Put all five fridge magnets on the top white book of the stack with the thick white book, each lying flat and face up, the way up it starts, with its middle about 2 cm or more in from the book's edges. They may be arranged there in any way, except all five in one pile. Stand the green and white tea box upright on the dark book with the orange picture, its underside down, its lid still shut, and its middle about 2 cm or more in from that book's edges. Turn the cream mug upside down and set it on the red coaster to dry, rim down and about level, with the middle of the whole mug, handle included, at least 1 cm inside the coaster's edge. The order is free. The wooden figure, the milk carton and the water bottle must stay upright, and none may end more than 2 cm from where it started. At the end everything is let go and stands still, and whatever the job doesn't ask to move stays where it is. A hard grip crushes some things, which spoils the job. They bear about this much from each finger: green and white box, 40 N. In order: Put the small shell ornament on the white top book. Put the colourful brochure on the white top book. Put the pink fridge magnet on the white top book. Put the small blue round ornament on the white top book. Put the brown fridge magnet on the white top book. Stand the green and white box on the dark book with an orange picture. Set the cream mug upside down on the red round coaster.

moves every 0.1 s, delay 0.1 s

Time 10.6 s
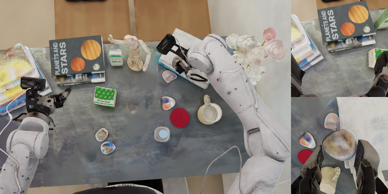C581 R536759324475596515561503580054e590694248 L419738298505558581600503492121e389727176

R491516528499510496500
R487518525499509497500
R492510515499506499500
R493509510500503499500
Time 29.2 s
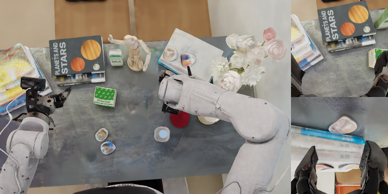C581 R531781313505594533401500516075e574665259 L419738298505558581600503492121e389727176

R500511503e487502504
R501509503500498499500
R500508503
R500509501499498499500
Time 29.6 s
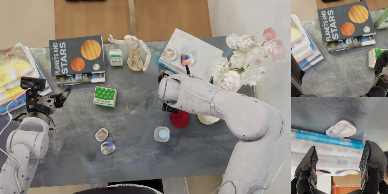C581 R531784314505594534401500514075e571666260 L419738298505558581600503492121e389727176

R499509501
R500508502500498499500
R500505500
R501503499
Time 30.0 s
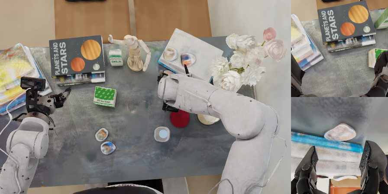C581 R530787315505594534401501511075e569668261 L419738298505558581600503492121e389727176

hold
hold
R500504500
R501507502
R501507502
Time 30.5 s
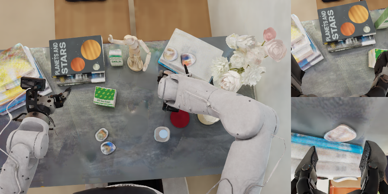C581 R530788315505594534401501511075e568669261 L419738298505558581600503492121e389727176

R501507502
R500508501
R501507501
R501507501
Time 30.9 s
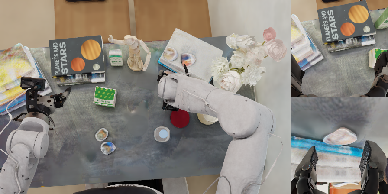C581 R531791316505594533401501511075e567671262 L419738298505558581600503492121e389727176

R501507502
R501507502
R501508502
R501508502
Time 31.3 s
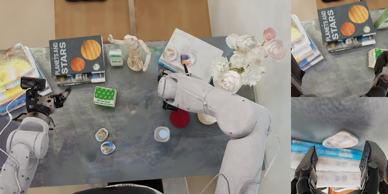C581 R531793317505594534401501511075e566673262 L419738298505558581600503492121e389727176

R501507501
R501506501
R500505501
R500505500
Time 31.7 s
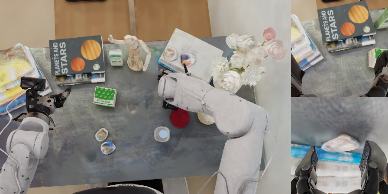C581 R531795318505594534401501511075e565674262 L419738298505558581600503492121e389727176

R500504500
R501503500
R501502500
R500502500
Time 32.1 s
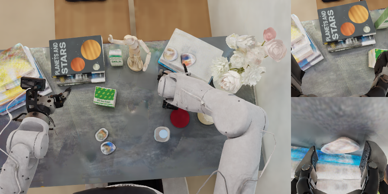C581 R531796318505594534401501511075e565675262 L419738298505558581600503492121e389727176

R500502500
R500503500
R500502500
R500500500
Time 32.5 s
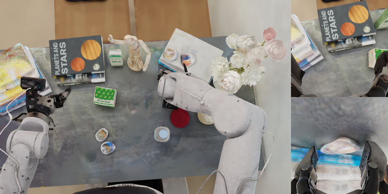C581 R531796319505594534401501511075e565676262 L419738298505558581600503492121e389727176

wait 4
R500500500
R500500500500500500495
R500500500500500500495
R500500500500500500490
R500500500500500500490
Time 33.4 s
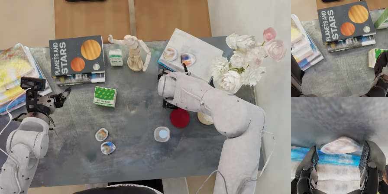C581 R531796319505594534401502511070e564676262 L419738298505558581600503492121e389727176

R499500500500500500490
R499500500500500500490
R499501499500500501490
R499501499500500501495
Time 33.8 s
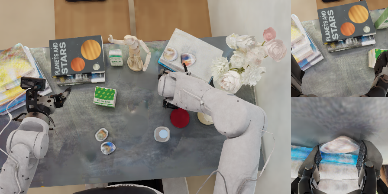C581 R531796319506594534401502511063e564675262 L419738298505558581600503492121e389727176

R499500499500500500495
R499501499500500500495
R499501499500500500505
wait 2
R499492495
R498484490500502500500
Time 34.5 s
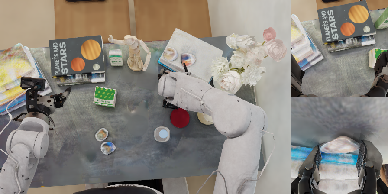C581 R531796318505594534401502511062e565675262 L419738298505558581600503492121e389727176

R501474489500508500500
R503469490501513500500
R504469491501516501500
R505472493501518501500
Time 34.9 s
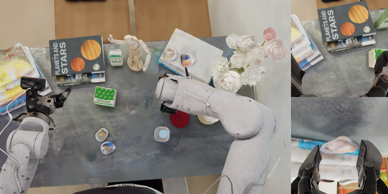C581 R532786312511594531404502527062e570670261 L419738298505558581600503492121e389727176

R508474496501519500500
R508477497501518500500e500484499
R508479499501518500500e494481500
R511479503502518499500
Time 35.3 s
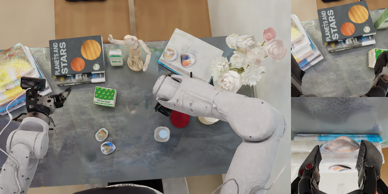C581 R535778309518595527415502553062e573666260 L419738298505558581600503492121e389727176

R511482504502519500500
R511484504501519500500
R511486506501519500500e490487501
R511486508501519500500e488486501
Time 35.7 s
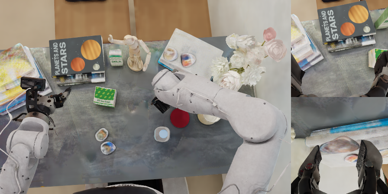C581 R539773308524595520433501574062e572663260 L419738298505558581600503492121e389727176

R514487510501518499500
R515489511501519499500
R514492511501519499500
R514493512501519499500
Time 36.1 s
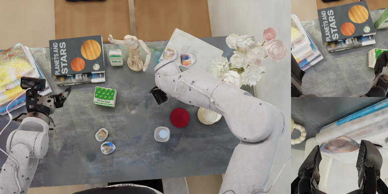C581 R544769311530595513456502590062e568661260 L419738298505558581600503492121e389727176

R515496511501519499500
R515498511501519499500
R516500511500519500500
R516501512500519500500
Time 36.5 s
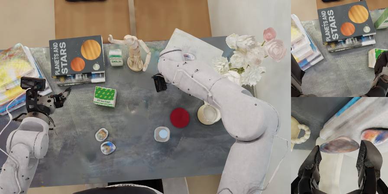C581 R549769314532595504482502598062e566663261 L419738298505558581600503492121e389727176

R518503512501520499500
R517504512500519499500
R517506511500518499500
R515507511500516500500
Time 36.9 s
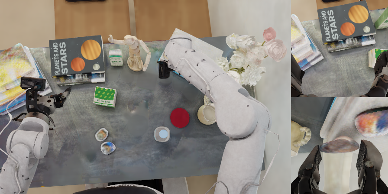C581 R556771319533594495509502600062e563669262 L419738298505558581600503492121e389727176

R510505507500511500500
R508504505500509500500
R506505504500508500500
R507505505500507500500
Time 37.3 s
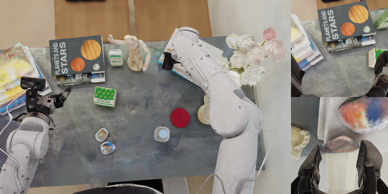C581 R559773321532594491523502597062e561674263 L419738298505558581600503492121e389727176

R504503503500504500500
R503503502500503500500
R503504502500503500500
R504505502500503500500
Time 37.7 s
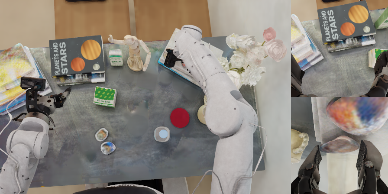C581 R560775322531594489529502596062e559678263 L419738298505558581600503492121e389727176

R503504501
R501502501
hold
hold
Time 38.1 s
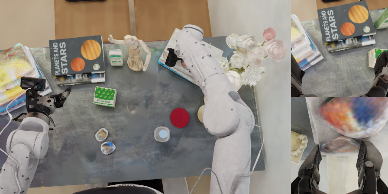C581 R561776322531594488531502595062e558680263 L419738298505558581600503492121e389727176

hold
hold
hold
hold
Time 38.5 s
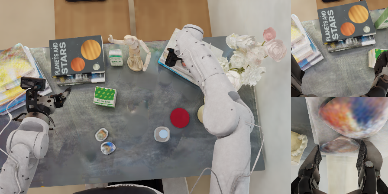C581 R561776322531594488531502595062e558680263 L419738298505558581600503492121e389727176

R500499500500500500514
R500499500500500500512
R500499500500500500508
hold
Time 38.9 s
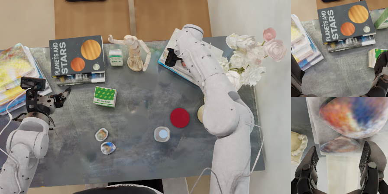C581 R561776322531594488531502595074e558680263 L419738298505558581600503492121e389727176

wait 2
R496490503
R492481505
R485469504501502505500
R480462502502503509500
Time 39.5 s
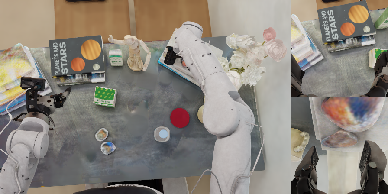C581 R558770323528595487532503595074e560675262 L419738298505558581600503492121e389727176

R478459493503505514493
R474461484503506518493
R475471477503505516495
R476480475503504512500
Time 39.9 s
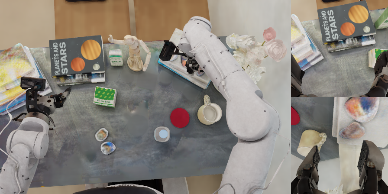C581 R548755317507599490539507592067e572662259 L419738298505558581600503492121e389727176

R476486472502504511500
R485490482502503508500
R485494482502502506500
R480497477503502505500
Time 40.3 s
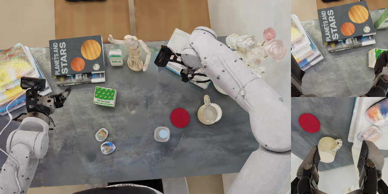C581 R541752309495600493542509590067e582656254 L419738298505558581600503492121e389727176

R476497472503502506500
R483497480502501505500
R484499481502501504500
R479501478503502503500
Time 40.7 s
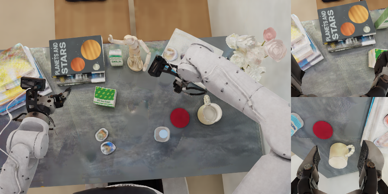C581 R534751300489599496544509589067e587654251 L419738298505558581600503492121e389727176

R475502472503501504500
R482501480502501503500
R483503480502501502500
R478505478503501502500
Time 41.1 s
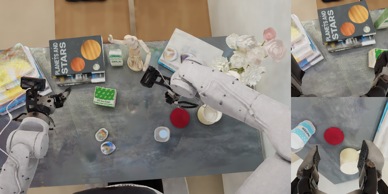C581 R525752291484599500547507588067e589653249 L419738298505558581600503492121e389727176

R474506472502500503500e503508501
R482504481e503509501
R482507480501500502500
R479509478503501501500
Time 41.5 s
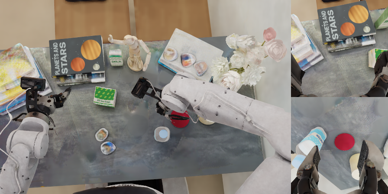C581 R517753283481598503548506588067e589655250 L419738298505558581600503492121e389727176

R474510471502500502500
R481507479
R481508480501500501500
R477510478
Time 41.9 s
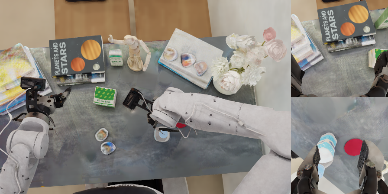C581 R509756275480598507549504587067e586657252 L419738298505558581600503492121e389727176

R473512471501500501500
R481509480e491514508
R481510480500499501500e490517508
R477512479501500501500
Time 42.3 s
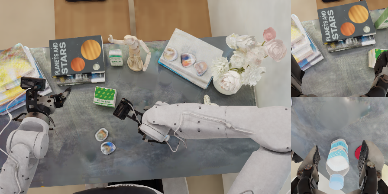C581 R500760266479597509550503587067e580661256 L419738298505558581600503492121e389727176

R473513473501500502500
R480510480
R481511480500499501500
R477513480501500500500
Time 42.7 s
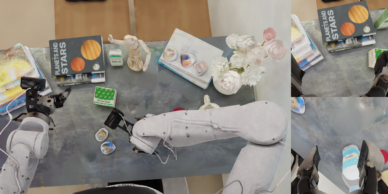C581 R492764259477597511550502587067e573666259 L419738298505558581600503492121e389727176

R473515475501500501500
R480511482
R481513482
R477515482
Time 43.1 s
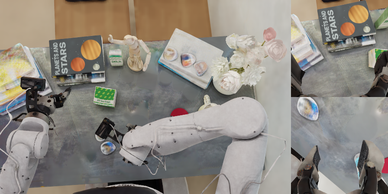C581 R483769251477596512550501586067e564672262 L419738298505558581600503492121e389727176

R473518476500500500500
R481513482
R481515483
R479518486
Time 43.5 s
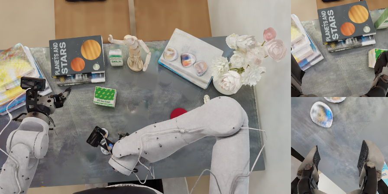C581 R475774244477596513551500586067e554680263 L419738298505558581600503492121e389727176

R478518483
R483515486
R490509492
R493510496
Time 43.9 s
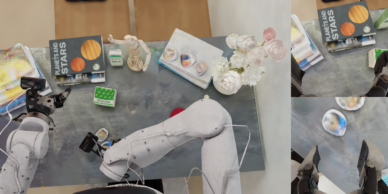C581 R468779239477597512550501586067e546685262 L419738298505558581600503492121e389727176

R494512498
R495513497
R495510498
R496508498
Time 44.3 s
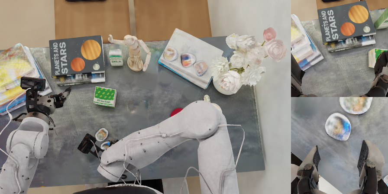C581 R466783238477597512551501586067e544688262 L419738298505558581600503492121e389727176

R496508498
R496508497
R496508497e491499499
R497506498e492497500
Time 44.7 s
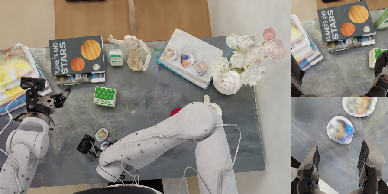C581 R464786238477597512551501586067e542690261 L419738298505558581600503492121e389727176

R499503501
R499501502
hold
hold
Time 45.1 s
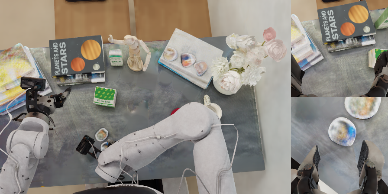C581 R464787237477597512550501586067e540689261 L419738298505558581600503492121e389727176

hold
R500503501
R499506502
R499505501
R499506500
R498507501
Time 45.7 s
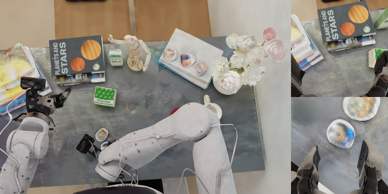C581 R464789238477596512550501586067e539690261 L419738298505558581600503492121e389727176

R499506501
R499505501e495497500
R498507501e494497500
R499505502
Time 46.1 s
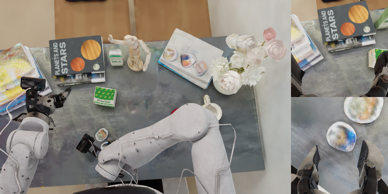C581 R463791239477596512550501586067e538690260 L419738298505558581600503492121e389727176

R499505502
R499506502
R499505501
R499506500
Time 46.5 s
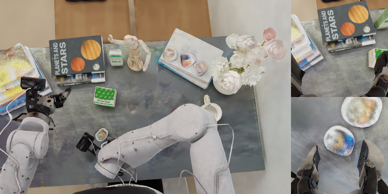C581 R463793240477597513551501586067e537690260 L419738298505558581600503492121e389727176

R498507499
R499506499e494497499
R499505499e493495500
R500504501
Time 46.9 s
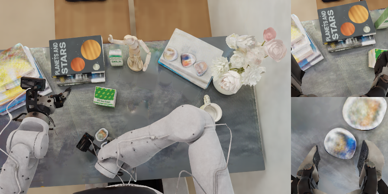C581 R462795239477596512550501586067e536691260 L419738298505558581600503492121e389727176

R500503502
R499503500
R499502500
R500502499
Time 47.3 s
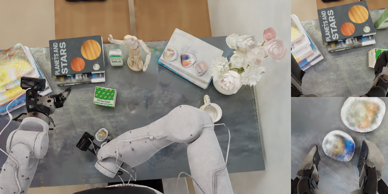C581 R462796240477596513550501586067e535690260 L419738298505558581600503492121e389727176

R500502498
R500503498e495496500
R500503499e494495500
R500500500
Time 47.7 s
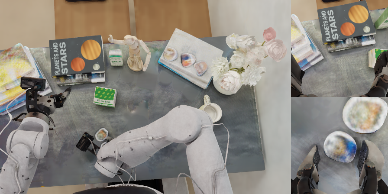C581 R461796240476596512551501586067e534690259 L419738298505558581600503492121e389727176

hold
hold
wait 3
R500500500500500500495
R500500500500500500495
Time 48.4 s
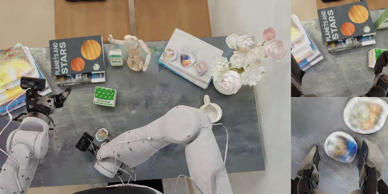C581 R461796240476596512550501586066e533689259 L419738298505558581600503492121e389727176

R500500501500500500490
R501500501500500500490
R501500501500500500490
R501501500500500500490
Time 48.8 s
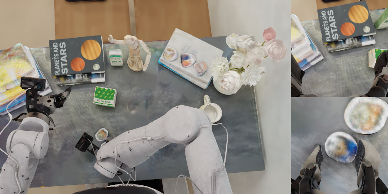C581 R461796240476596512550501587054e533689259 L419738298505558581600503492121e389727176

R501501500500500500490
R501501500500500500490
R501501500500500500495
R501501500500500500495
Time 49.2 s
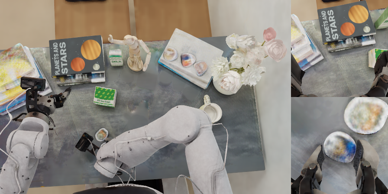C581 R461796240476596512550501587052e533688260 L419738298505558581600503492121e389727176

R501501500500500500495
R501501500500500500505
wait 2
R506492503500502500500
R512484505500504500500
R518473512501508501500
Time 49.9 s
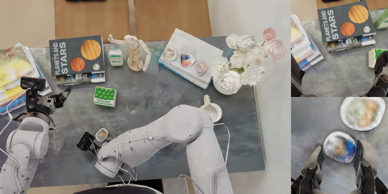C581 R463794241477597513552501586052e535687260 L419738298505558581600503492121e389727176

R522468516501511501500
R528463524501515501500
R531461528502516502500
R533461533502517502500e541468502
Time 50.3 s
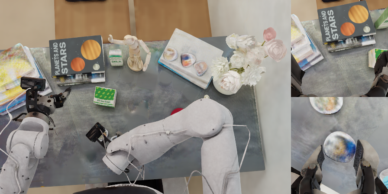C581 R476780250481596519568499573052e550679263 L419738298505558581600503492121e389727176

R533463533502517502500e534458499
R528469534503514501500
R524476528502512501500
R522480524501511501500
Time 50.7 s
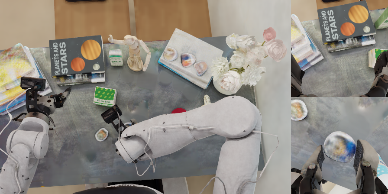C581 R489769262485596524583499556052e563668262 L419738298505558581600503492121e389727176

R513485518502507501500e511479496
R513486519502508501500e508478495
R517484522501509500500
R521482527502511501500
